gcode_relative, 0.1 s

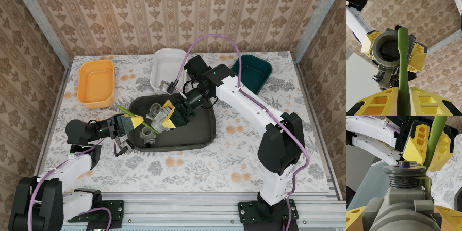R 222 42 287, -47 83 -28, 77 24 -59, 59. L 229 123 270, 19 -97 11, 61 3 -79, 12. Camera -154 -19 956, 50 4 -86, 1 -100 -5

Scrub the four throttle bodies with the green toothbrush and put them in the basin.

T1 G91 G1 X0.0 Y0.0 Z0.0 A0.0 B0.0 C0.0 S17.9
T2 G91 G1 X-6.8 Y-1.5 Z6.5 A-0.2 B-1.5 C-0.6 S0.0
